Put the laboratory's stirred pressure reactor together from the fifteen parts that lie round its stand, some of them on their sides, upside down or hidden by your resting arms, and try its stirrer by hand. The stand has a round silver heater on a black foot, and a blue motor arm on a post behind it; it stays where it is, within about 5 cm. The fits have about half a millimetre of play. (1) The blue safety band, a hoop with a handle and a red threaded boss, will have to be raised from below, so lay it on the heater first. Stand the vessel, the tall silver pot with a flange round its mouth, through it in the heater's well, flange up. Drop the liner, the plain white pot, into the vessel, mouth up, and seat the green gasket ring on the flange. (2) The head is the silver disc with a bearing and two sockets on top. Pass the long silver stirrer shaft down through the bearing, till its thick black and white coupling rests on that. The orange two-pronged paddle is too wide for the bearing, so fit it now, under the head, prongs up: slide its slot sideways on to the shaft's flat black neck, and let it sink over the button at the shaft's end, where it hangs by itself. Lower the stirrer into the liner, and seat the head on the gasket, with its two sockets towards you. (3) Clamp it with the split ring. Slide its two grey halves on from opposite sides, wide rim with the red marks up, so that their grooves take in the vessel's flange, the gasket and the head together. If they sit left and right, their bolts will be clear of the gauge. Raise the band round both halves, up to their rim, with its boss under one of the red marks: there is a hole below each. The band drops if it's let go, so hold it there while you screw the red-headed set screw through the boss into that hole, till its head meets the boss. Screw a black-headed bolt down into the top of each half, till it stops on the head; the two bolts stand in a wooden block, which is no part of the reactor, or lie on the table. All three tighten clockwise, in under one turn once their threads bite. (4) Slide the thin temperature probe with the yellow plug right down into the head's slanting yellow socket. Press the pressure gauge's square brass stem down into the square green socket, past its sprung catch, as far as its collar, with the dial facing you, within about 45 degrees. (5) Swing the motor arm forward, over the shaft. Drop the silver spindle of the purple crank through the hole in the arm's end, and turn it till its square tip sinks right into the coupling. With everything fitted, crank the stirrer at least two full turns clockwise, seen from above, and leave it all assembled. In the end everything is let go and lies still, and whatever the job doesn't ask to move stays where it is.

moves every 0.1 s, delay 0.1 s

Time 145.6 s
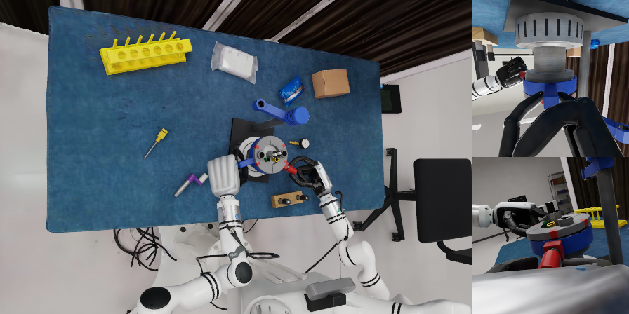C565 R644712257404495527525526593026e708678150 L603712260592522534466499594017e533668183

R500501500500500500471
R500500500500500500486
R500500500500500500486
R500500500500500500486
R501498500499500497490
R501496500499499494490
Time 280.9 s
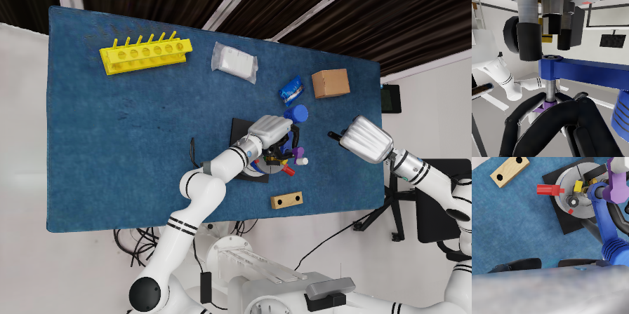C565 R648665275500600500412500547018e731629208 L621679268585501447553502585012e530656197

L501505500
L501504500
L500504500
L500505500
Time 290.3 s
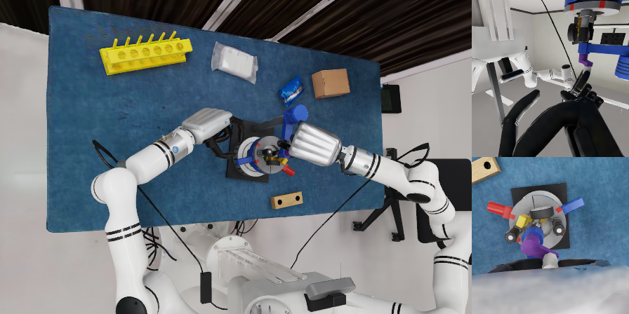C565 R618675273500600500402500522016e714635220 L581677268585500447553502585028e524651195

R517500505
R518500502
R517500497
R516500493
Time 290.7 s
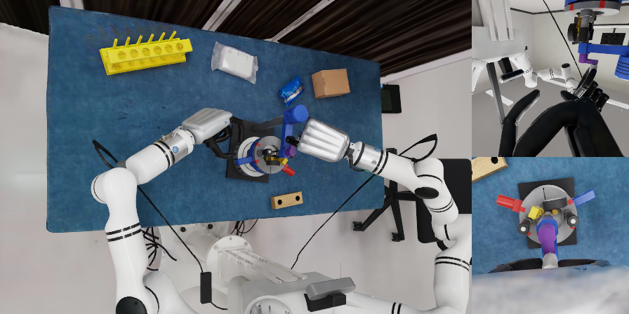C565 R625675274500600500403500523016e717636218 L581677268585500447553502585028e524651195

R514500490
R511500488
R507500486
R504500484e508505492
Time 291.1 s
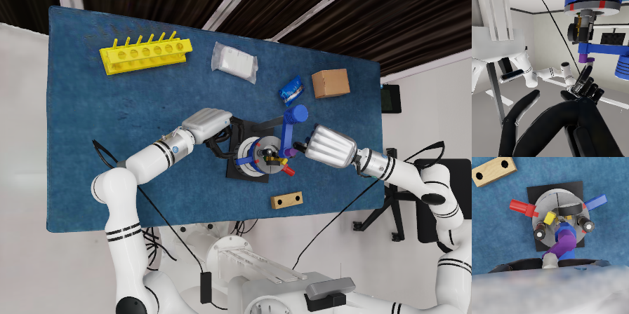C565 R629675269500600500403500523016e721637215 L581677268585500447553502585028e524651195

R500500484e505505494
R497500484
R493500486
R490500488
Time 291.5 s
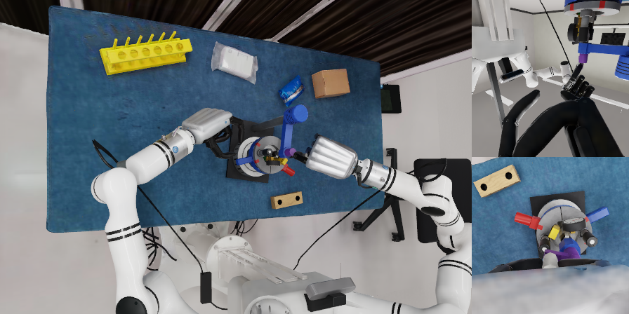C565 R628675263499600499403499523016e723638213 L581677268585500447553502585028e524651195

R487500491
R485500493
R484500497
R483500500
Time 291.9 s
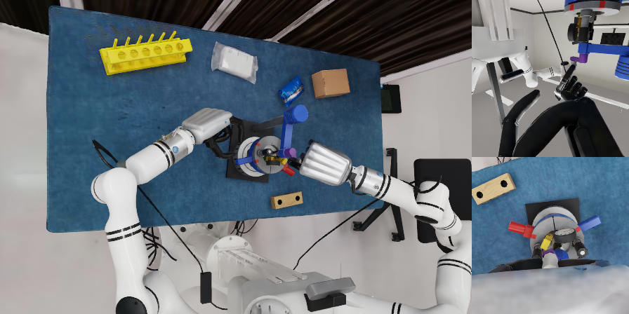C565 R623675260500600500403500523016e721638215 L581677268585500447553502585028e524651195

R485500504
R488500506
R492500506
R494500506
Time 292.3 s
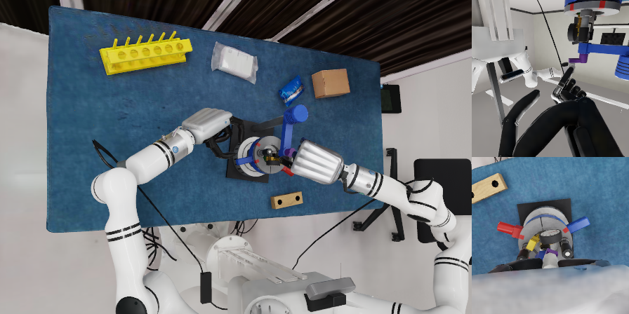C565 R618675262500600500403500523016e716638218 L581677268585500447553502585028e524651195

R495500506
R496500507
R497500505
R498500505
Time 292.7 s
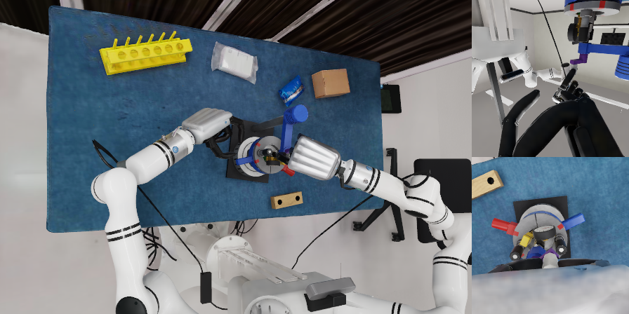C565 R616675264500600500403500523016e714637219 L581677268585500447553502585028e524651195

R499500506
R499500505
R500500502
hold
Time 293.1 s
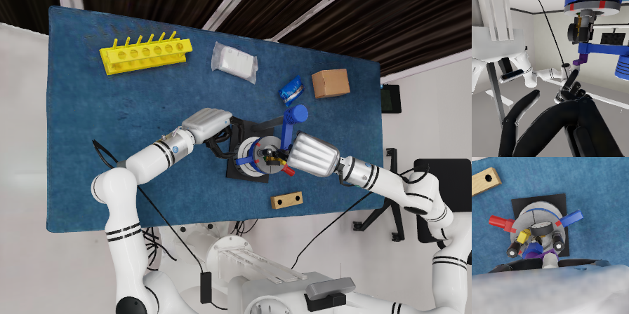C565 R616675266500600500403500523016e714637220 L581677268585500447553502585028e524651195

hold
hold
R500500501500500500524
R500500501500500500524
R500500500500500500515
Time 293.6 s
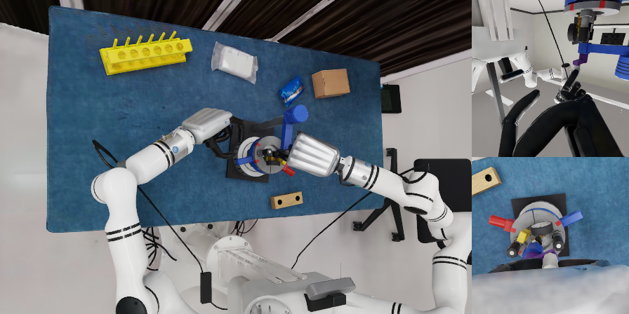C565 R616675266500600500403500523027e714637220 L581677268585500447553502585028e524651195

R500500500500500500505
hold
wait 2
R500493500
R500486500
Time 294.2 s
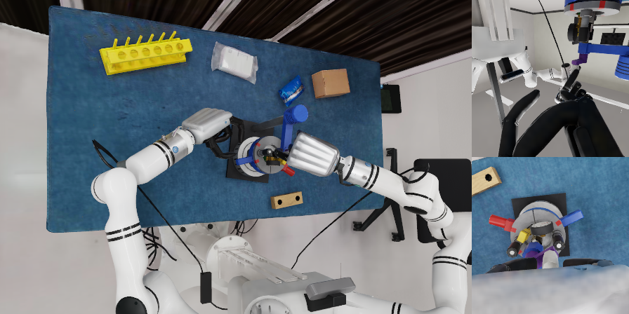C565 R616674266500600499403500523029e714636220 L581677268585500447553502585028e524651195

R505478500
R510476499
R528478498
R544482497
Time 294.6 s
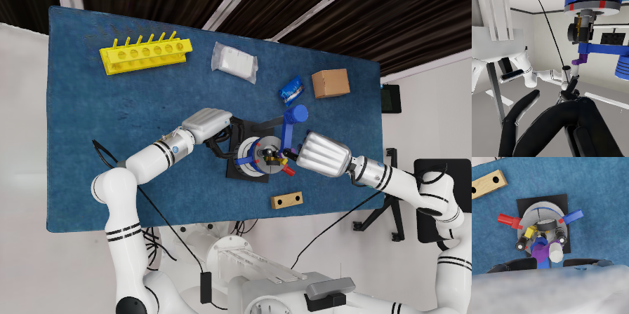C565 R620666265499600500402500521029e718632218 L581677268585500447553502585028e524651195

R555486496
R557486494
R553488495
R548489496
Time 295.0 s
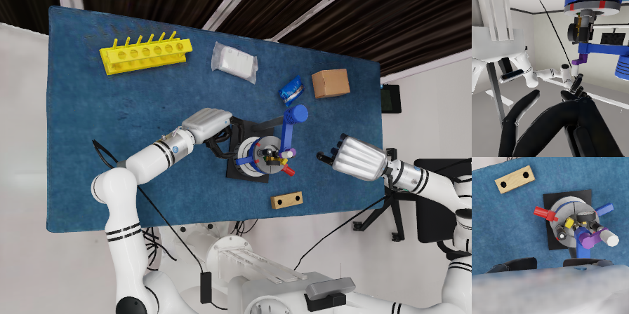C565 R642660263500600500402500522029e730631209 L581677268585500447553502585028e524651195

R538492497
R531493497
R520495498
R513497500
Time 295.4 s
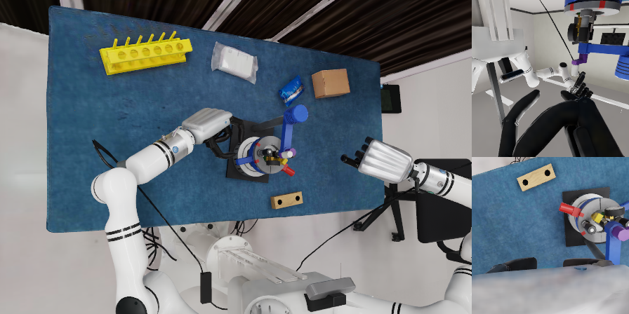C565 R655658262500600500403500522029e735631202 L581677268585500447553502585028e524651195

R506499500
R502499500
hold
hold
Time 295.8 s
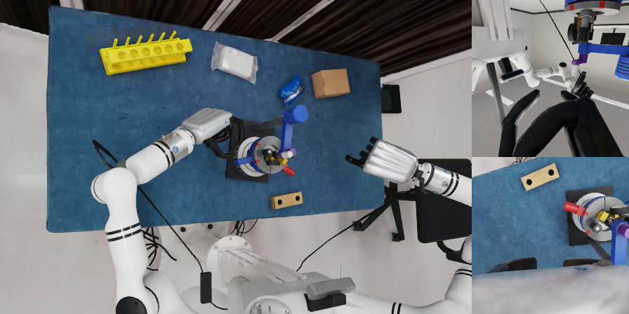C565 R656657262500600500403500523029e736631201 L581677268585500447553502585028e524651195

hold
hold
hold
hold
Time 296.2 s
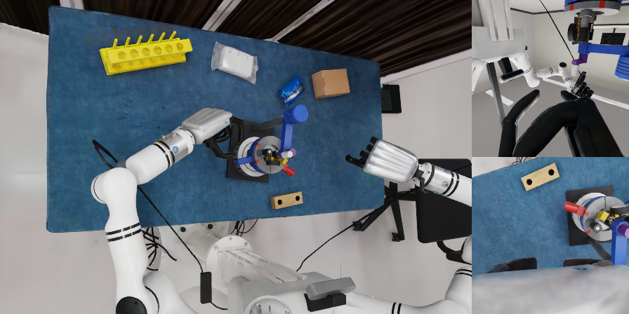C565 R656657262500600500403500523029e736631201 L581677268585500447553502585028e524651195

hold
hold
hold
hold
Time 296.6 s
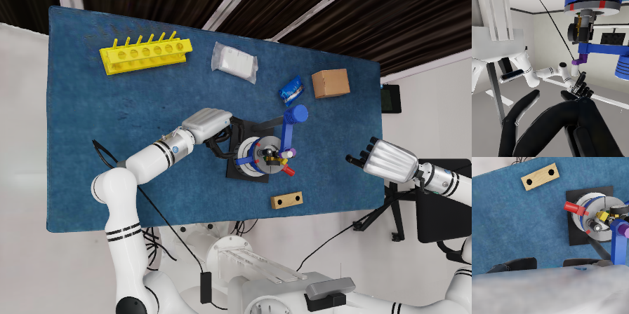C565 R656657262500600500403500523029e736631201 L581677268585500447553502585028e524651195

hold
hold
hold
hold
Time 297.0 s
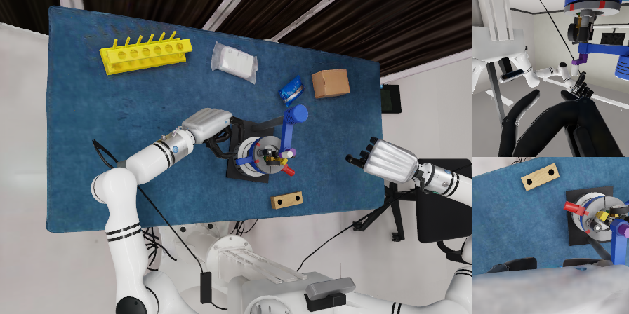C565 R656657262500600500403500523029e736631201 L581677268585500447553502585028e524651195

done
